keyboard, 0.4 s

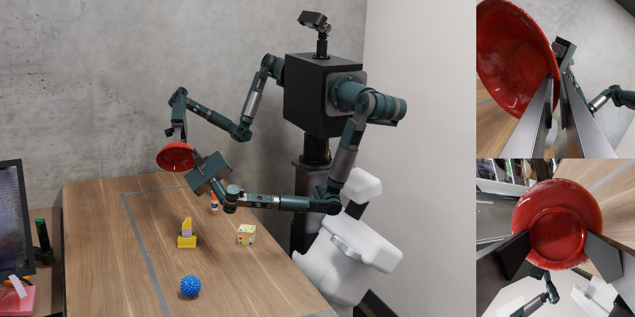R -224 598 1767, 1 55 -84, 1 84 55, 61. L -155 603 1704, -45 -37 81, 80 -58 18, 6. Camera 914, 0 34 94, 100 0 0

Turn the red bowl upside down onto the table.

R> d4 f8 s27 i20 e3 l7 x40 L> d5 f23 s22 i21 e2 l7 z39
